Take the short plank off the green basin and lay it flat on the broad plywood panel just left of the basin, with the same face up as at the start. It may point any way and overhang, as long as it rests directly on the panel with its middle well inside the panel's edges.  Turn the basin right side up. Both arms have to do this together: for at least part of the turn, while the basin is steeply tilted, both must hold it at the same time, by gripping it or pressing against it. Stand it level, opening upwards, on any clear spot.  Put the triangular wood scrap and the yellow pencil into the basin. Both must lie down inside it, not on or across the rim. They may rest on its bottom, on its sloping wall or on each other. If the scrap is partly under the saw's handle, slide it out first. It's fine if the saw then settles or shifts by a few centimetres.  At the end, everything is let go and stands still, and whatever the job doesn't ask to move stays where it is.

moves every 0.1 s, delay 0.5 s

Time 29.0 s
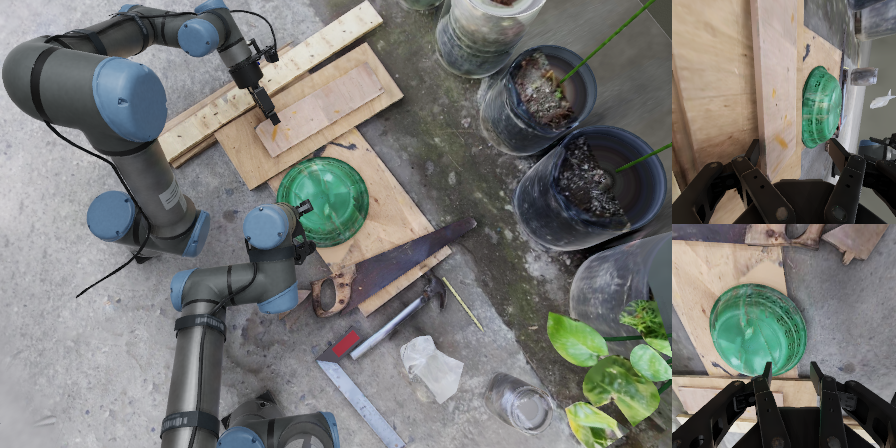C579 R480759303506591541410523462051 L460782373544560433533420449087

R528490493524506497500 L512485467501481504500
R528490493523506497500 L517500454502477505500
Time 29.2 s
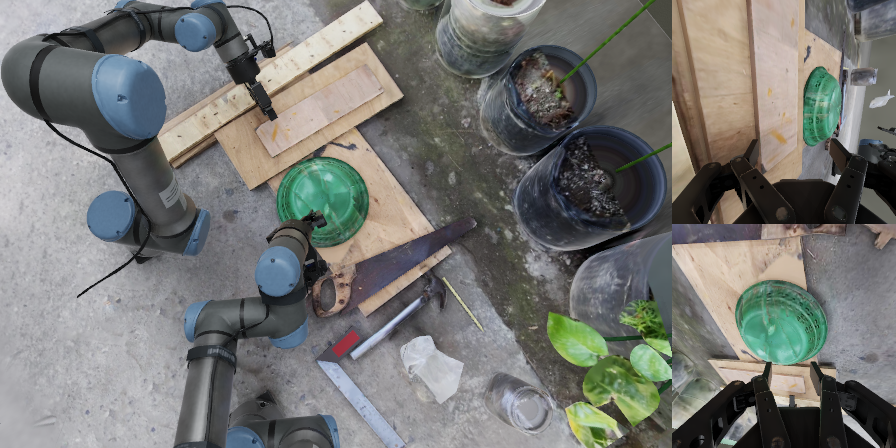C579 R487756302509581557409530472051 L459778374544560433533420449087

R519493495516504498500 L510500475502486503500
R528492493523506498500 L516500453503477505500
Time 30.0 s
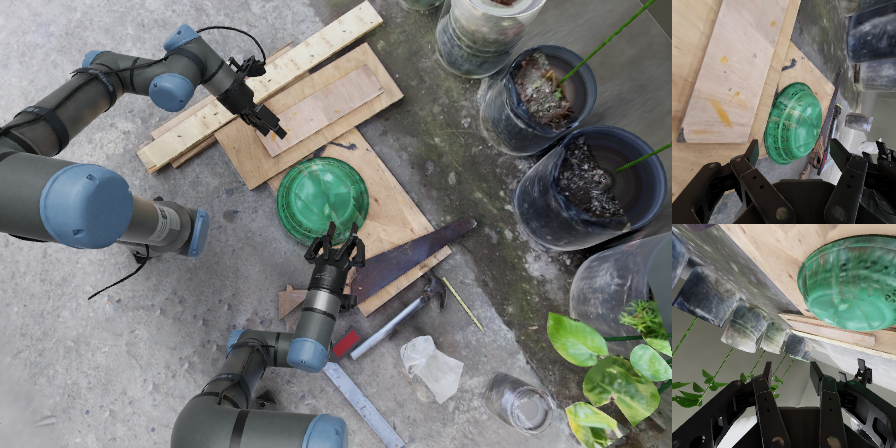C579 R511747297528523593410541517051 L468767349563569465563428470087

L507502472501483501500
L509505461502478502500
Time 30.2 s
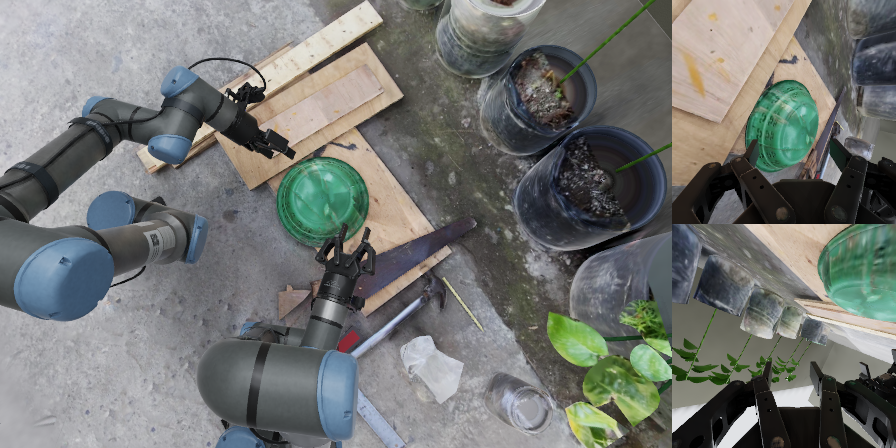C579 R516746296531511594411539525051 L472767338565573478570431482087

L506503473501483501500
L504510466502477498500
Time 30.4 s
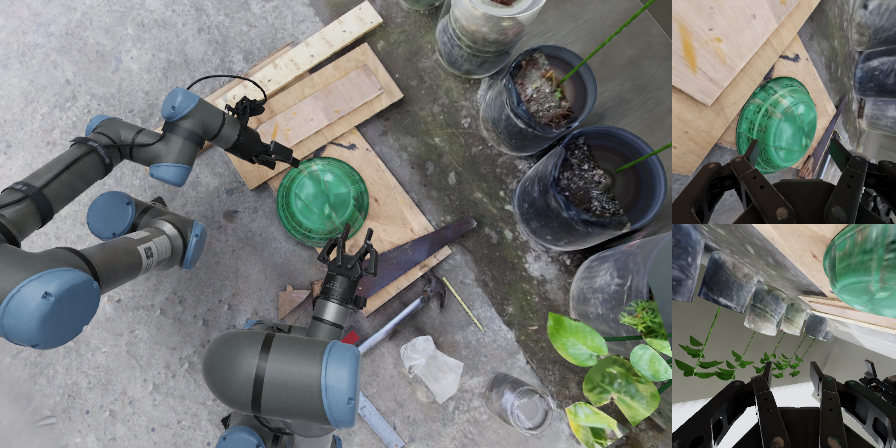C579 R517745296532506594412538528051 L474767332565575487574433489087

L500508481502483496500
L498515470503475494500
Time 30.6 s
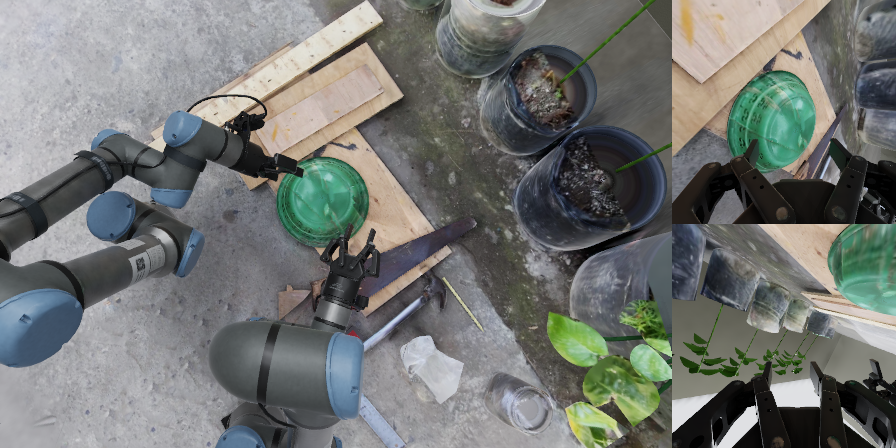C579 R517745296533506594412537528051 L476767325566575498575434499087

L494517477504473491500
L492517478502478492500
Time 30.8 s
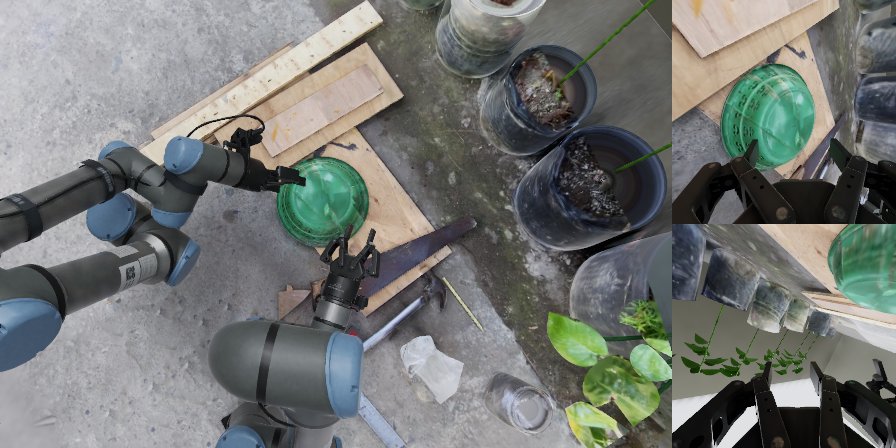C579 R517745296533505594412537528051 L478768320565576505576435506087

L488518486503479491500
L491514488503482492500
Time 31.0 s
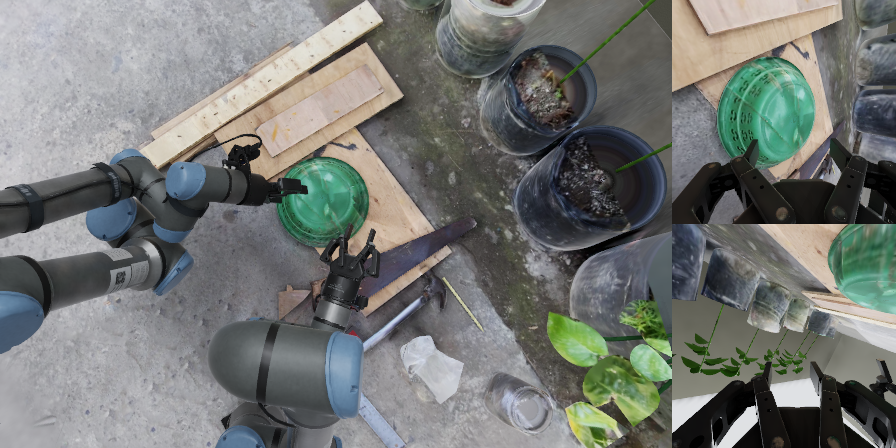C579 R517745296533505594412537528051 L478770316566573517572432516087

L491518486504481492500
L496507495502491495500
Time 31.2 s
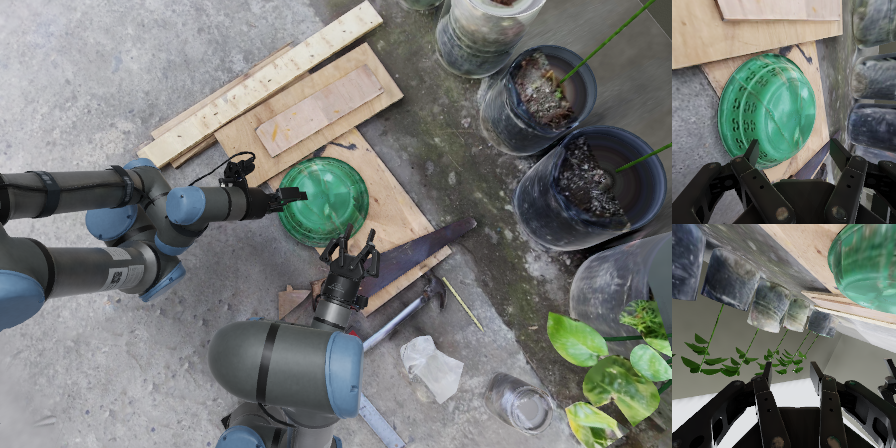C579 R517745296532505594412537528051 L477772311566570528566429524087

L498504496501497498500
hold
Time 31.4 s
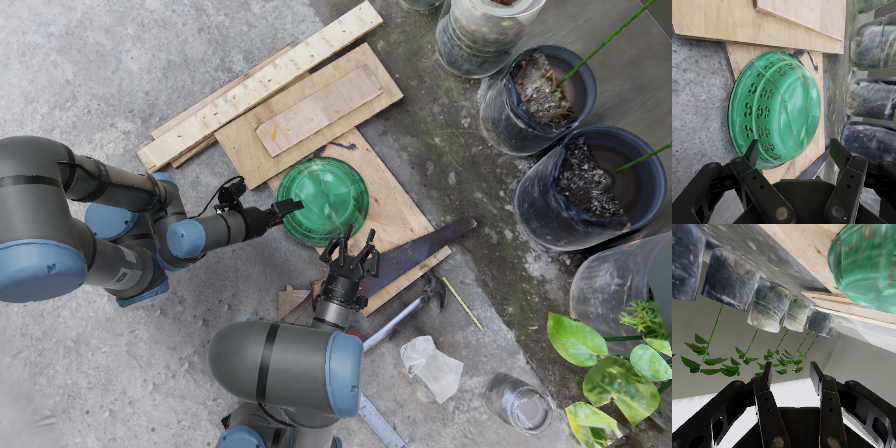C579 R517745296532505594412537528051 L476774310565566536559425530087

hold
hold
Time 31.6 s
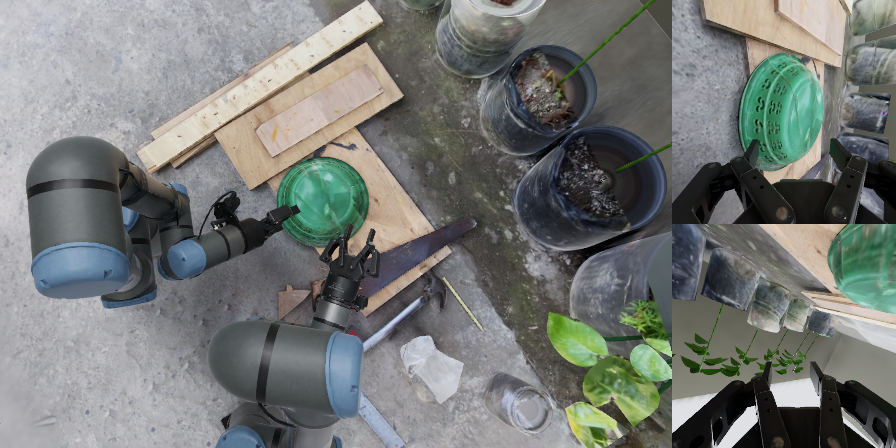C579 R517745296532505594412537528051 L474778307563562547550421536087

hold
L499511500
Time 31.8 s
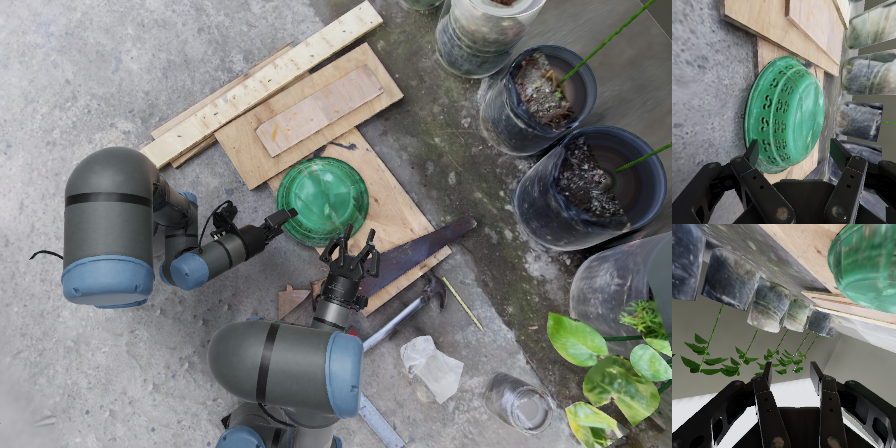C579 R517745296532505594412537528051 L473779307563560549548420536087

L499521501
L500527502
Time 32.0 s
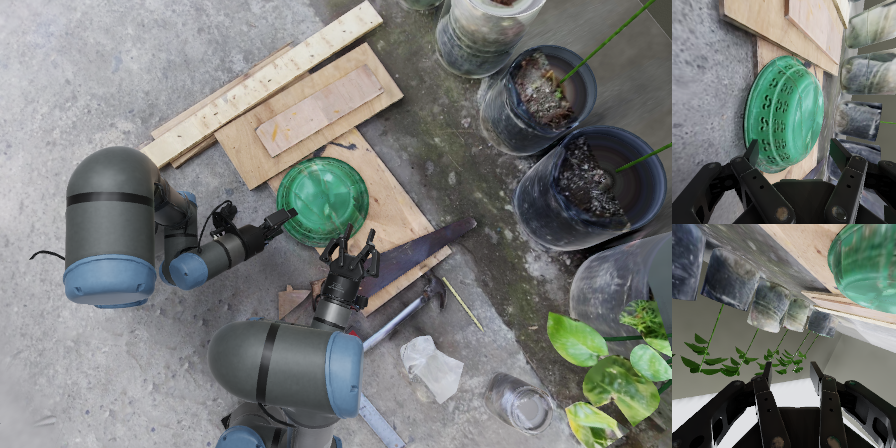C579 R517745296532505594412537528051 L473779306563560549548420536087

L501526502
L503520504
L506513505
L508505507
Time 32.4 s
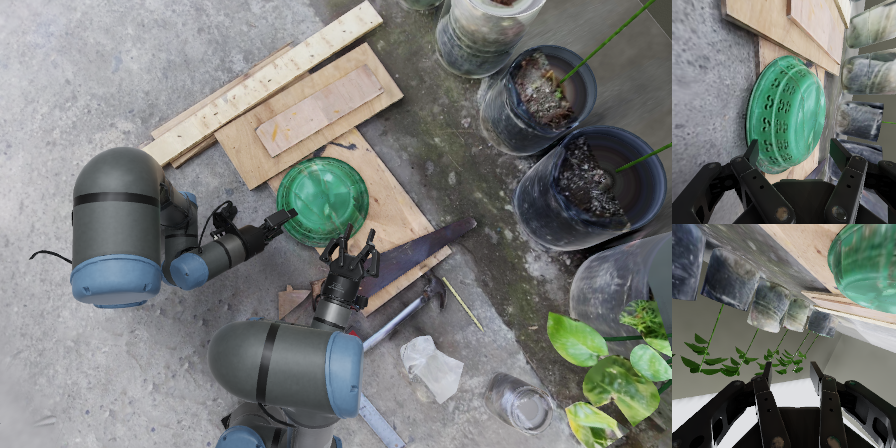C579 R517745296532505594412537528051 L473782306563560549548420536087

L509501506
L507490505500500498500
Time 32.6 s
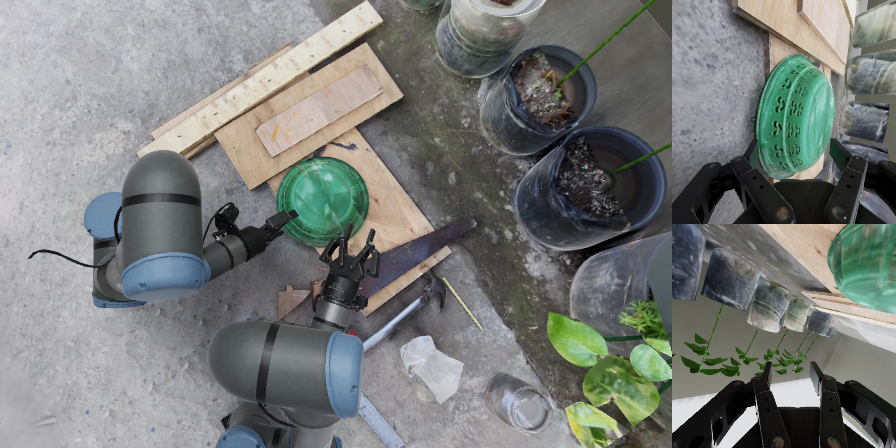C579 R517745296532505594412537528051 L473787307563560549548420536087

L505482503501500497500
L503468503504500494500
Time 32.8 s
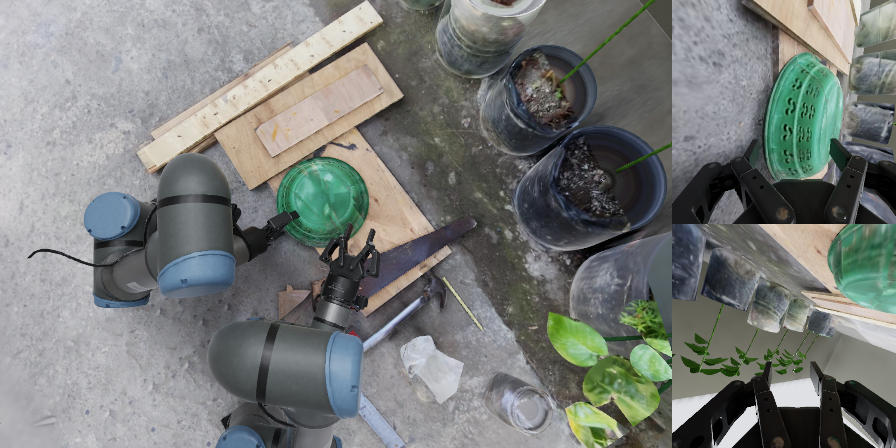C579 R517745296532505594412537528051 L474791308563560549548420536087

L503460503506500493500
L504453503508501490500
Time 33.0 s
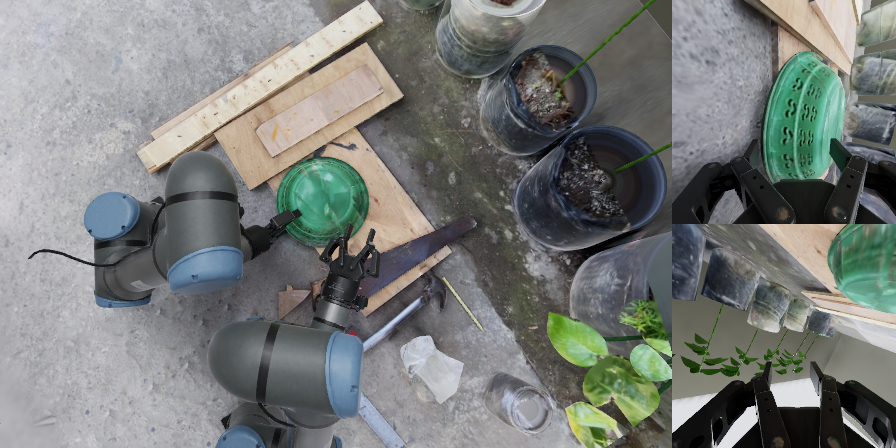C579 R517745296532505594412537528051 L475791309563560549548420536087

L506452503508502489500
L508452506509503488500
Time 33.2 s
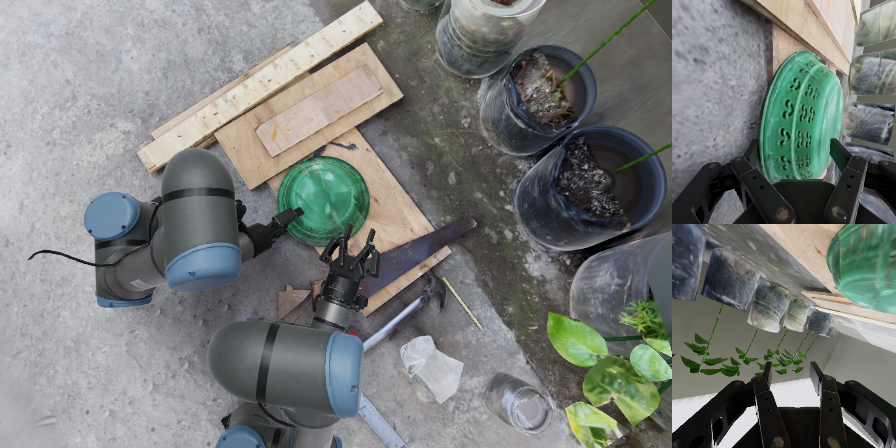C579 R517745296532505594412537528051 L477788309564559549547419536087

L511452507509503487500
L514454511510502486500
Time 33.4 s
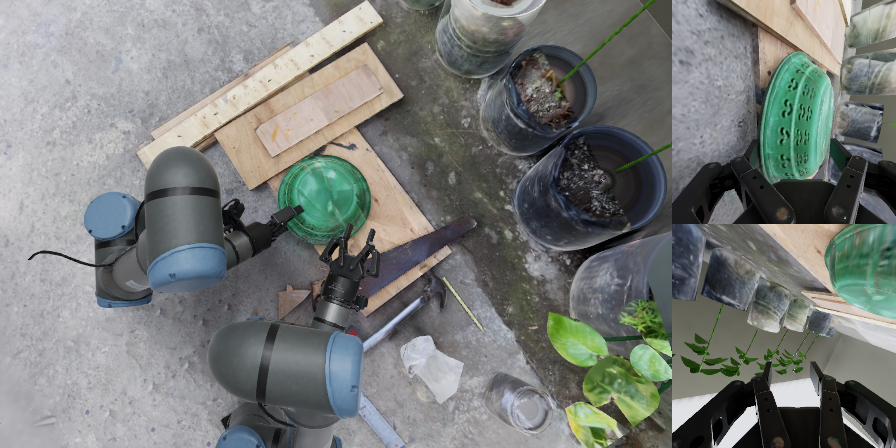C579 R517745296532505594412537528051 L477779310568553552542415532087

L517456512510502485500
L521460516510501485500
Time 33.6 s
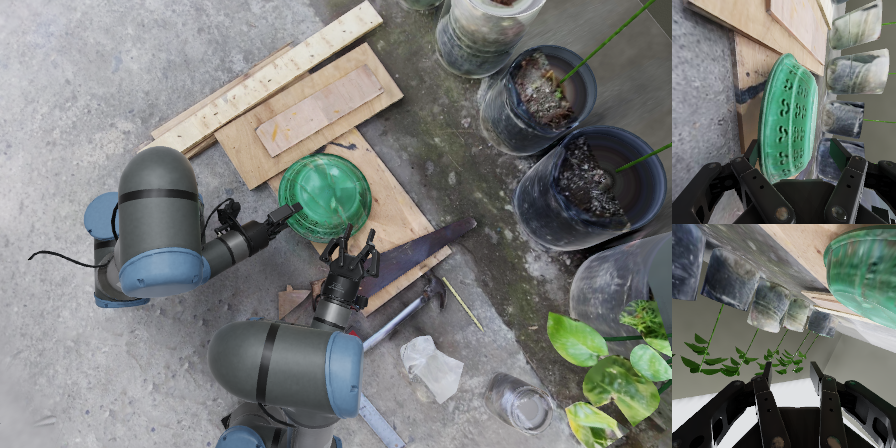C579 R517745296532505594412537528051 L479770311572545553536411526087

L524463518509501486500
L523470518508500488500
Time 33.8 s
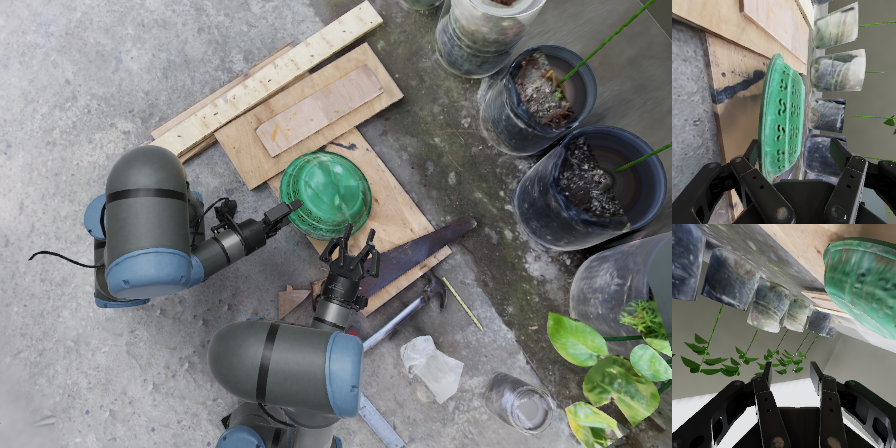C579 R517745296532505594412537528051 L481762312576536554529407520087

L520475516506500491500
L512487508503500495500
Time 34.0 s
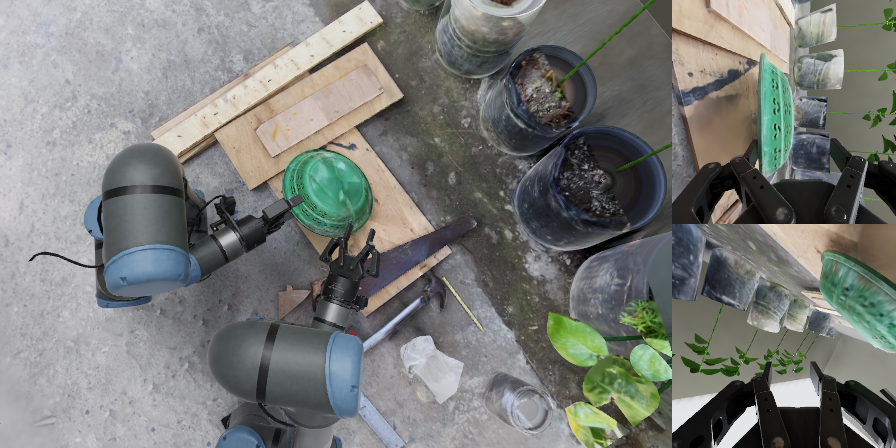C579 R517745296532505594412537528051 L483756314579527555523404515087

L505494503
hold
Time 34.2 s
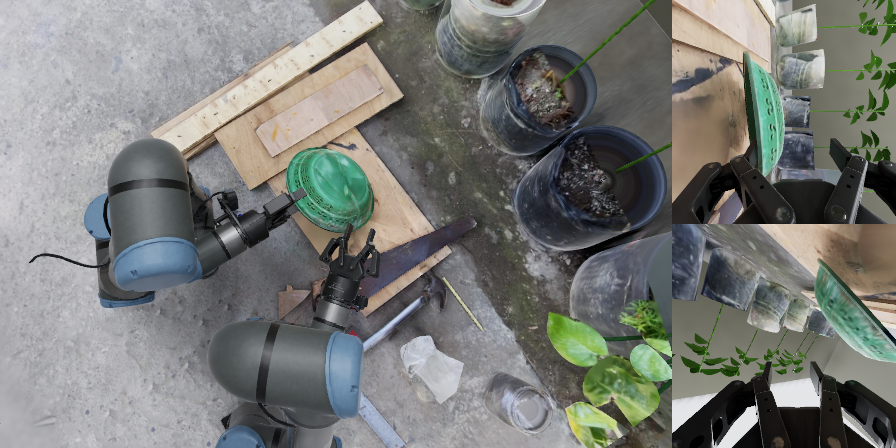C579 R517745296532505594412537528051 L487749317581517556514401509087

hold
hold
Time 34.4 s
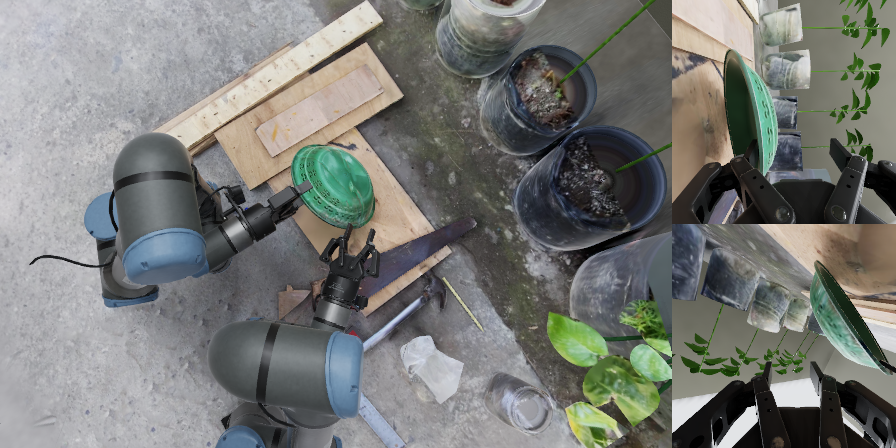C579 R517745296532505594412537528051 L491744320582509557508400505087

L504499503500500500460
L508499506500500500460
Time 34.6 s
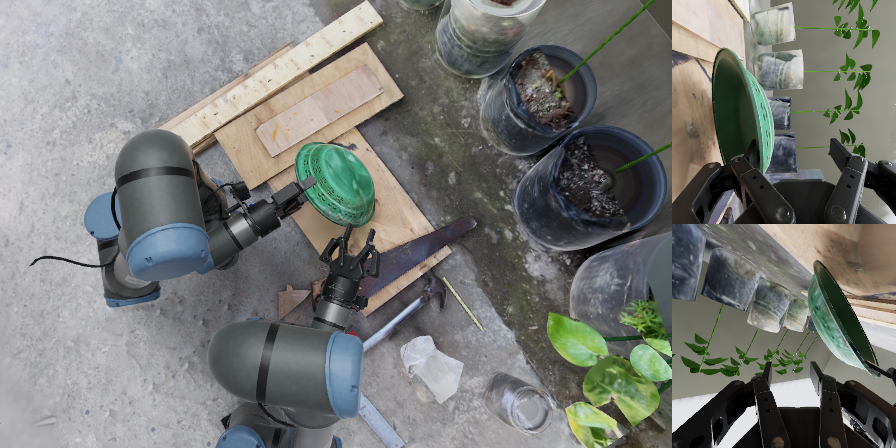C579 R517745296532505594412537528051 L492743321582507557506400504087

L511500509500500500460
L511500510500500500460
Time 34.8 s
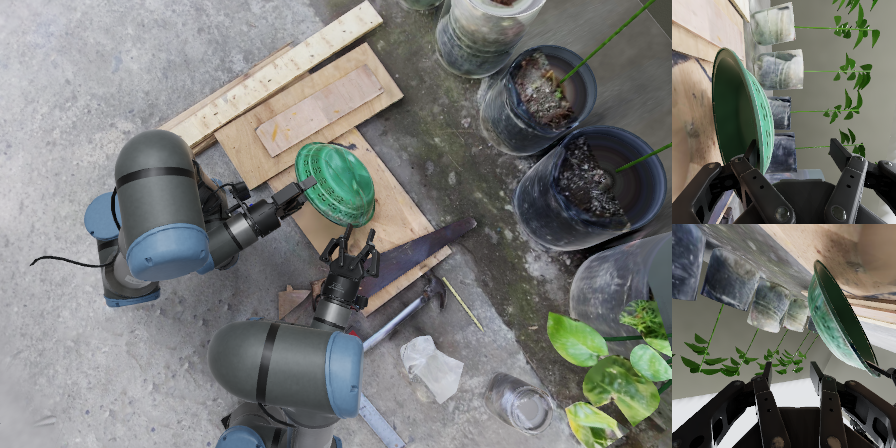C579 R517745296532505594412537528051 L492743321582507557506400504087

L511498509500500500460
L510497508500500500460
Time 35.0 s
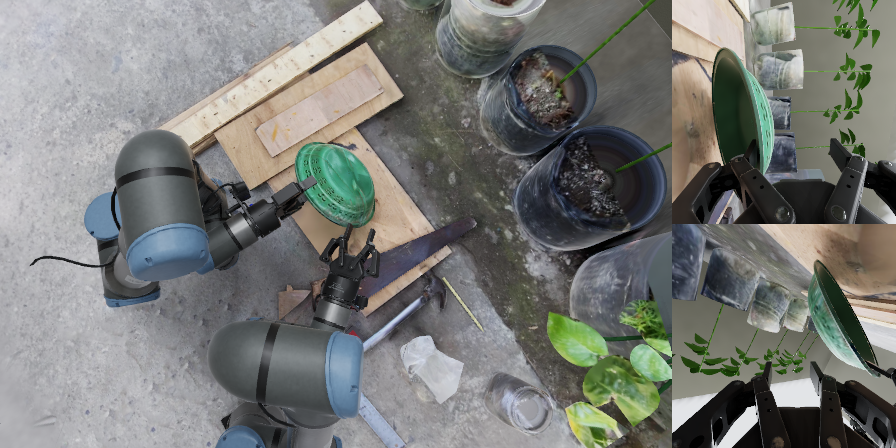C579 R517745296532505594412537528051 L493743321582507557506400504086

L508490506500500500471
L506487505500500500486
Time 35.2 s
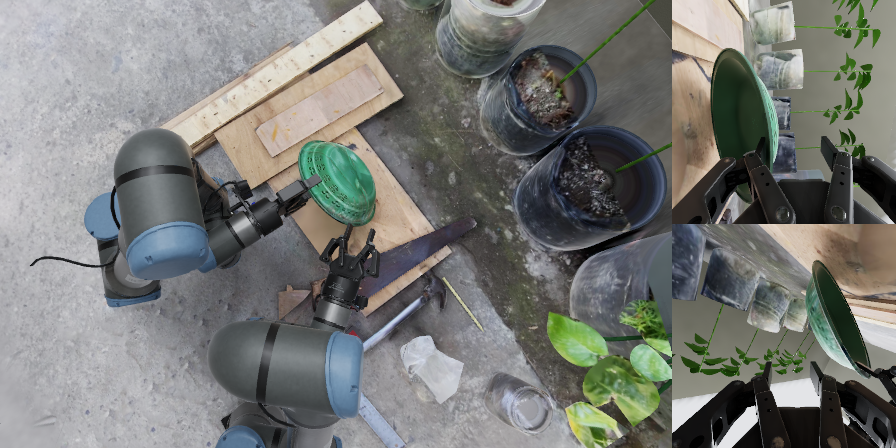C579 R517745296532505594412537528051 L495743323582507557506400504049

L506484505497499504490
L508486507494499509490
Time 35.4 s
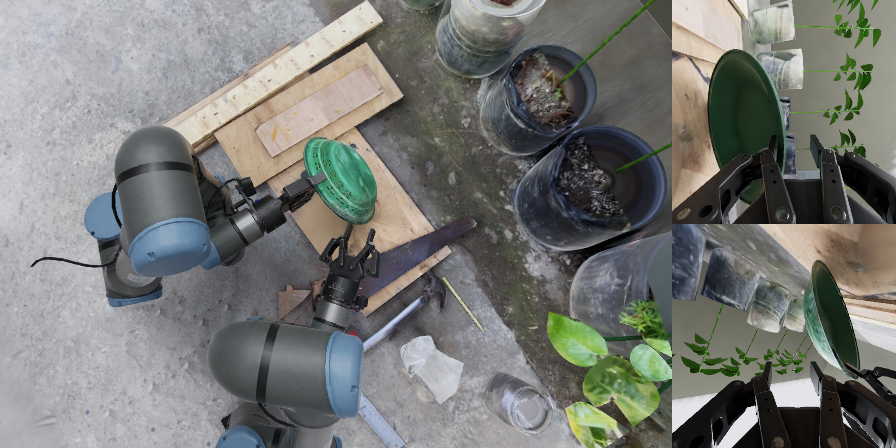C579 R517745296532505594412537528051 L497743324582507557506400504029

L511481510490497515490
L508485507492498512490
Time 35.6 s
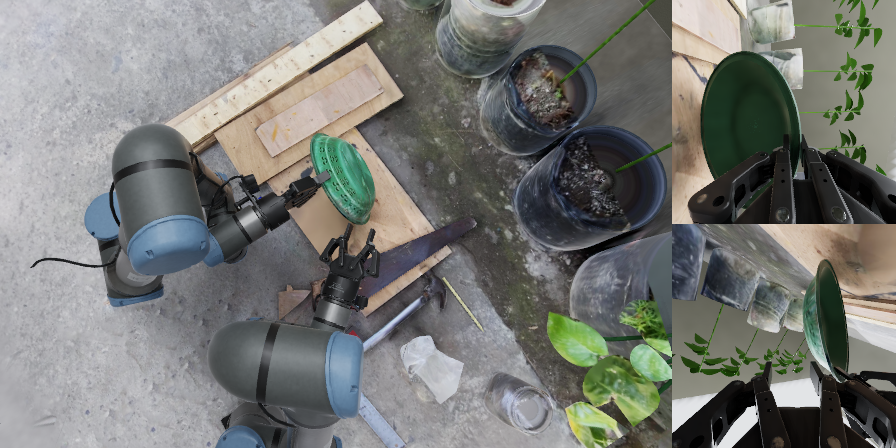C579 R517745296532505594412537528051 L498742326582507557506400504011

L510481508490497514490
L507490505492499510490
